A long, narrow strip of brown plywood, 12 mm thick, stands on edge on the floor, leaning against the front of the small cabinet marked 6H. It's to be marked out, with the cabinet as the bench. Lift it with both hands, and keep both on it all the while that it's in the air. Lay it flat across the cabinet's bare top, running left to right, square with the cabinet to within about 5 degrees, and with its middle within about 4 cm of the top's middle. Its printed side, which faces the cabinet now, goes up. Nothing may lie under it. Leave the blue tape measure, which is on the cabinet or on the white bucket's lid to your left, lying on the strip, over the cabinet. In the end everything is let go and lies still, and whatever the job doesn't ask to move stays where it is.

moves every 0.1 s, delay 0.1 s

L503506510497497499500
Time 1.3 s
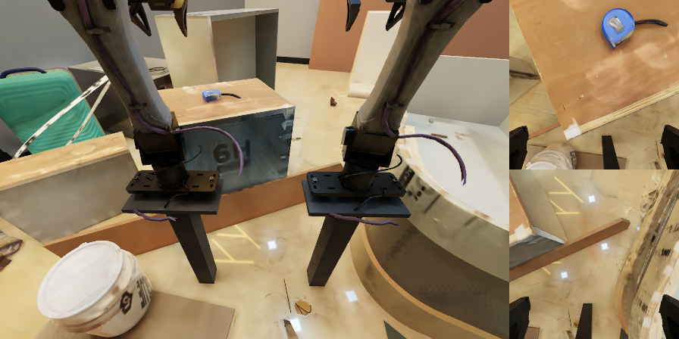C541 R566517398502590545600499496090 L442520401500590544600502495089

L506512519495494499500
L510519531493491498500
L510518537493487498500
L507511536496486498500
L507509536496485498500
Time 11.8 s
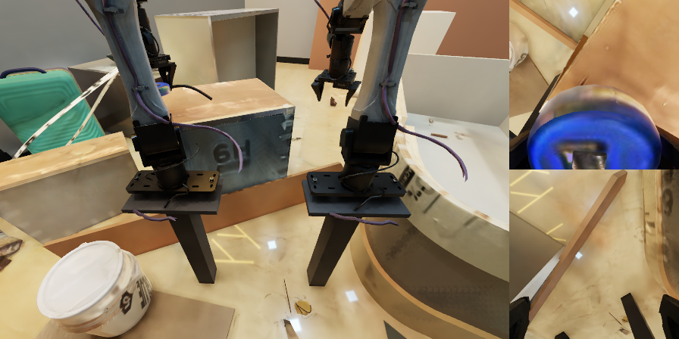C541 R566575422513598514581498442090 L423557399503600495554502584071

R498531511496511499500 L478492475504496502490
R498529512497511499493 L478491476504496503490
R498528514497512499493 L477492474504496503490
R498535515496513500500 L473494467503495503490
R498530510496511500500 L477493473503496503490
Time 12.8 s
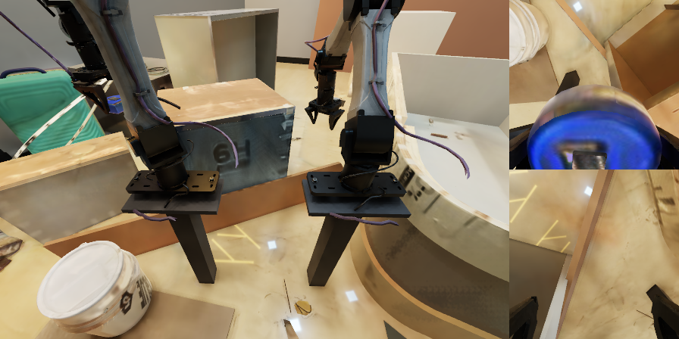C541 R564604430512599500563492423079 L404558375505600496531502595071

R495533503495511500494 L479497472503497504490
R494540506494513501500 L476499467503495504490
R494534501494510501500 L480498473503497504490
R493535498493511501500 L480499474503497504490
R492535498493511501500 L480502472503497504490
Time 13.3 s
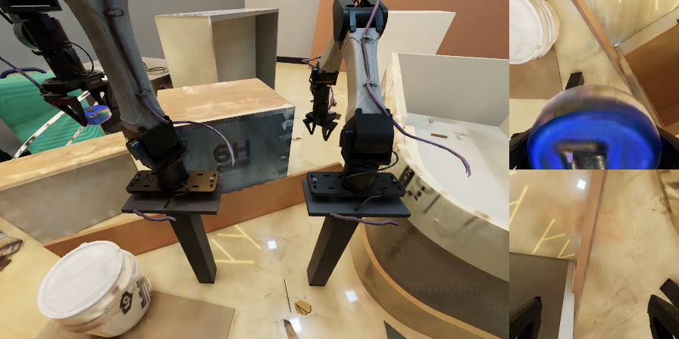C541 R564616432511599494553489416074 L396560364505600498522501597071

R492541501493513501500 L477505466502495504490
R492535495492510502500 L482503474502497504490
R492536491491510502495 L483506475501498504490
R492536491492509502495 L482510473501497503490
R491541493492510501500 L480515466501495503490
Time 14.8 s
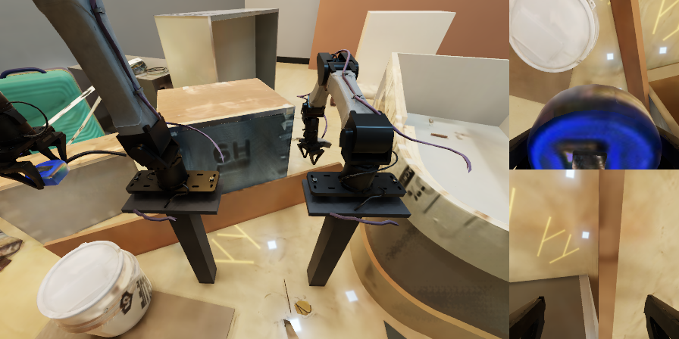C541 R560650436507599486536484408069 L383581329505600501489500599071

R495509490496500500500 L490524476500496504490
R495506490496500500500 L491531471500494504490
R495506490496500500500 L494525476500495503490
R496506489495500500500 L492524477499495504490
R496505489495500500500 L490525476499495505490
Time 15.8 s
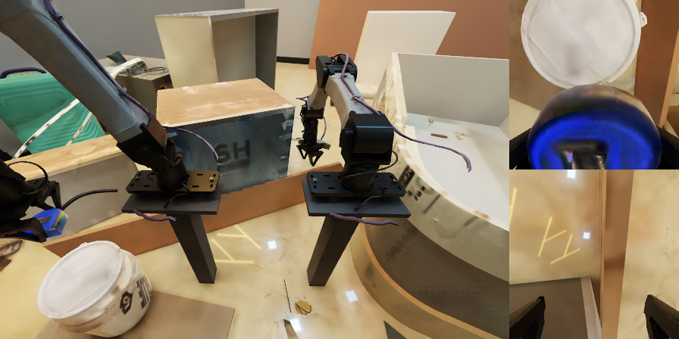C541 R560651436507599486536484408069 L381602311504600501469500595071

R498505489495500500500 L495527478499495503490
R499503492497500500500 L494528482499495504490
R500501495 L491531483498494504490
R501500497 L492539482499492504490
R500500497 L494531484499493503490
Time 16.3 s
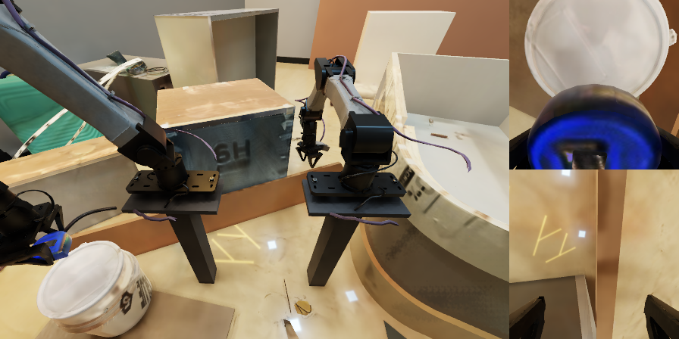C541 R559652434507598483536482409069 L382617305505600502461500592071

R500500497 L491529486498492504490
R501500497 L487530487497492505490
R500500497 L487531488498492505490
R501500497 L489530489498493504490
R500500497 L488525489498495505490
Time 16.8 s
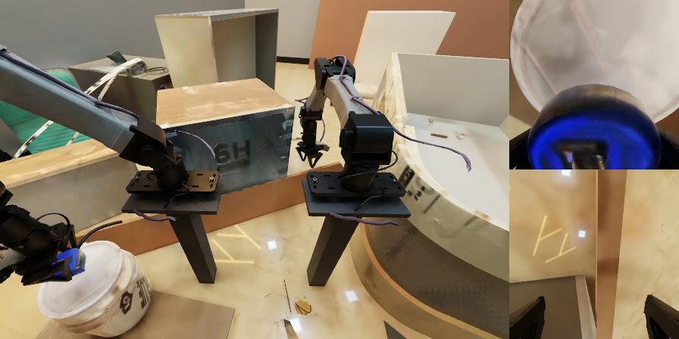C541 R559652434507598483536482409069 L384631303506600503453500588071

R500500497 L486515490498497505490
R501500497 L488514491498498505490
R500500497 L490513492498499504490
R500500497 L492515493499499503490
R500500497 L493513494499499503490
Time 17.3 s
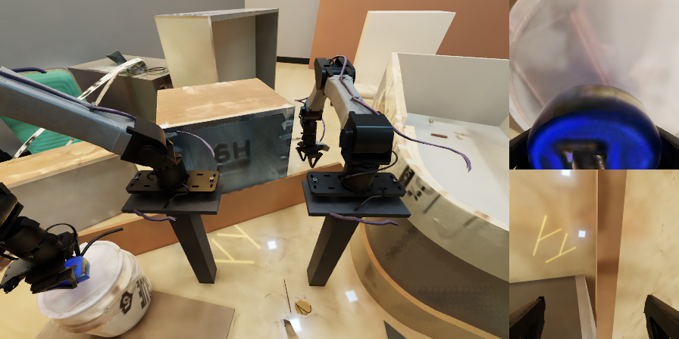C541 R559652434507598483536482409069 L382638302504600502452500588071

R501500497 L493510494499499503490
R500500497 L493508494499499503490
R500500497 L493509494
R501500497 L494509494
R500500497 L494509495
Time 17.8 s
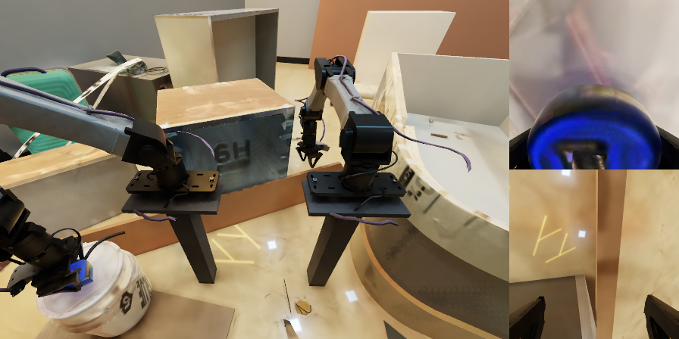C541 R559652434507598483536482409069 L382641302503600502452500588071

R501500497 L495507495
R501500497 L494504495
R500500497 L495502495
R500500497 L495501495
R501500497 L495501495
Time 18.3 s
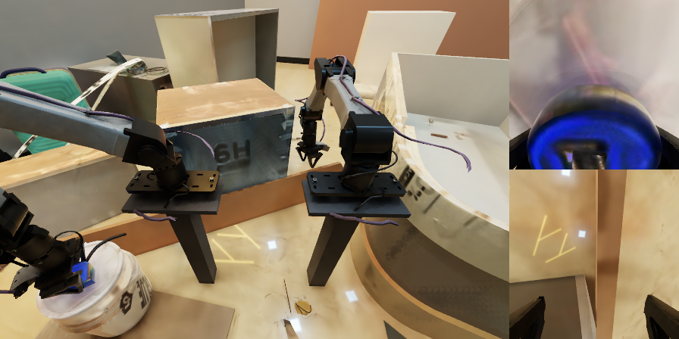C541 R559652434507598483536482409069 L381643302503600502452500588071

R501500497 L496501495
R500500497 L496501495
R500500497 L496501496
R501500497 L497500497
R501500497 L498500497
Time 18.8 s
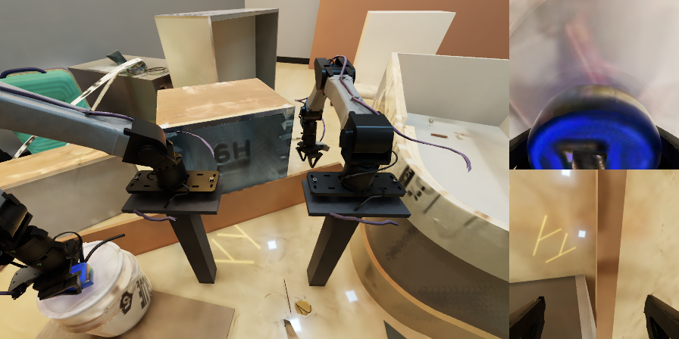C541 R559652434507598483536482409069 L381643301502600501451500587071

R500500497 L498500497
R500500497 L498500498
R500500497 L498500497
R501500497 L498500498
R500500497 L498500498
R500500497 L498500498
R501500497 L498500497
R501500497 L498500497
R500500497 L498500498
R500500497 L498500498
R500500497 L498500498
R501500497 L498500498
R501500497 L498500498
R500500497 L498500498
R500500497
R500500497
R500500497
R500500497
R501500497
R501500497 L501501500500500500519
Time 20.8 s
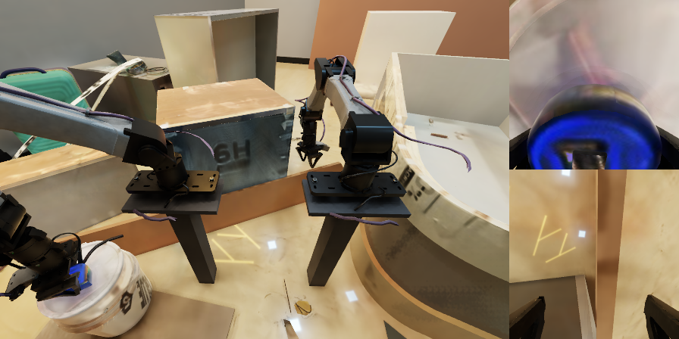C541 R559652434507598483536482409069 L380643301501600501451500587071

R500500497 L501500500500500500519
R500500497 L500500500500500500517
R500500497
R501500497
R501500497
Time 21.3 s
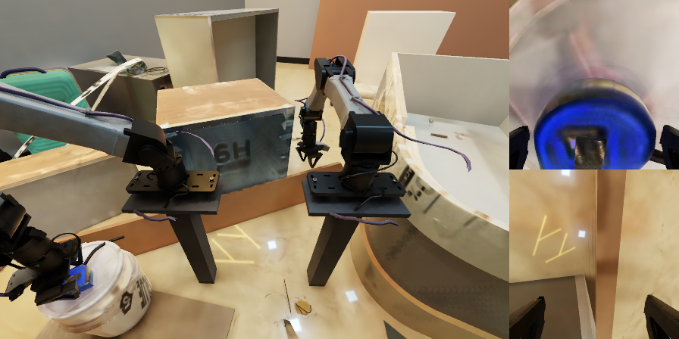C541 R559652434507598483536481409069 L380643301501600501451500587088

R501499498 L501489501
L501478501
L501460501
L500444501
L494439514498502500500
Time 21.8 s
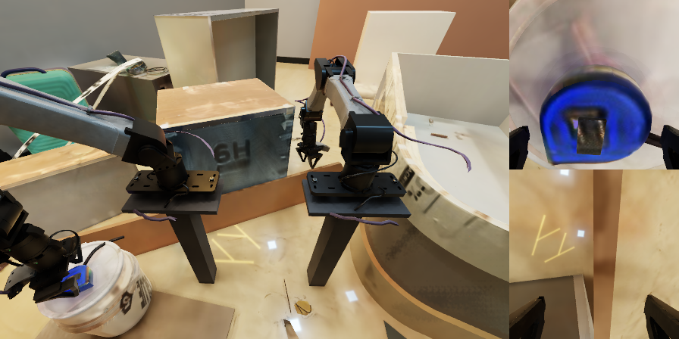C541 R559653433507598482536481409069 L380636301502600501451500587088

L494443529497503498500
R500498501 L498466544497504495500
R501498501 L502484550497503494500
R500498502 L505496546497501494500
R500498502 L504499542496499495500
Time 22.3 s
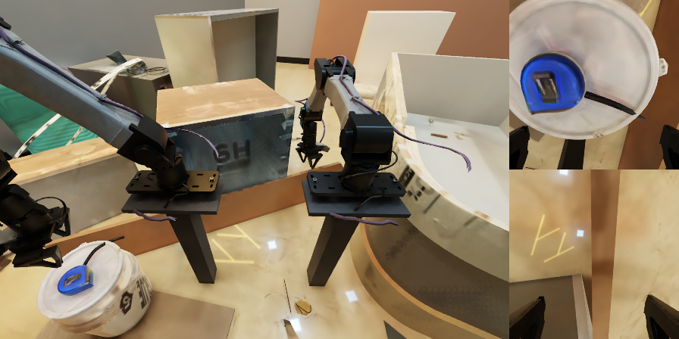C541 R559653433507598482536481409069 L375624315501600497457503590088

R501498502 L501500541495499496500
R501498502 L498502541495499496500
R501498502 L496506540495500496491
R500498502 L496509539495499496491
R500498502 L499510538495499496495
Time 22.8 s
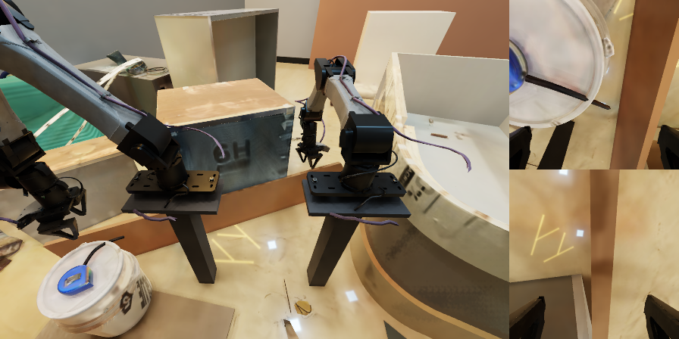C541 R559653433507598482536480409069 L371625333503600493461508592080

R500498502 L500513537494499496492
R501498502 L500516536494500496492
R500498502 L500518534494500496495
R500499502 L501524529494500496494
R501498502 L502529525494500495494
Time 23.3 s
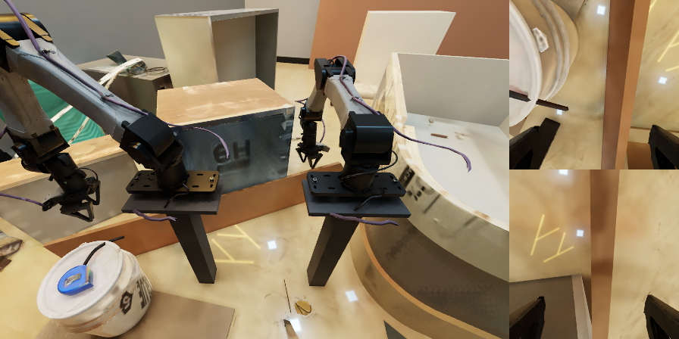C541 R559653433507598482536480409069 L368633349504599489464512593070

R501498502 L503532521493500495500
R500498502 L506521512494500496500
R500498502 L508518508495500497500
R500498502 L507516506496500497500
R501498502 L504520507496500498500
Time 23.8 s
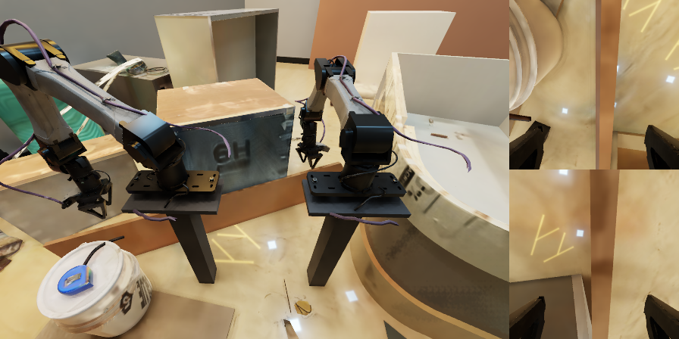C541 R559653433507598482536480409069 L367643357507599486465516592067

R501498502 L505519505496500498500
R500498502 L506513504497500498500
R501498502 L505510502497500499500
R500498502 L503509500
R501498502 L503510499
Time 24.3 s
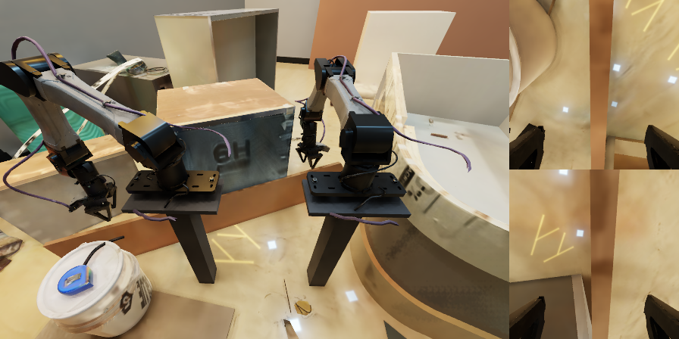C541 R559653433507598482536480409069 L367649358508598485464517592067

R500498502 L504510499
R501499502 L504510499
R501498502 L503510499
R500498502 L502508500
R501498502 L502505500
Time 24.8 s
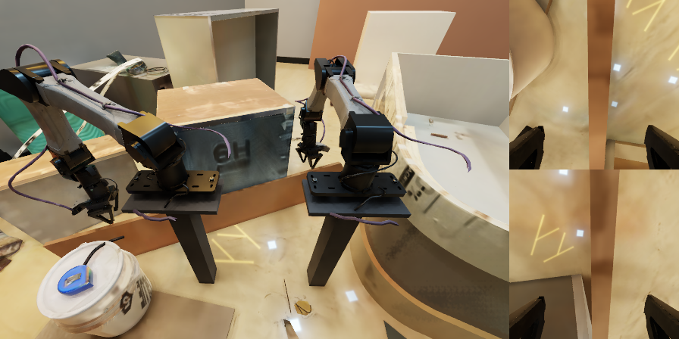C541 R559653433507598482536480409069 L368653358508598484464518592067

R501499502 L503502500
R501498502 L503501500
R500498502 L503501500
R500498502 L503501499
R501499502 L503501499
R501498502 L503501499
R501498502 L503501499
R500498502 L503501499
R500498502 L504501499
R501498502 L504500499
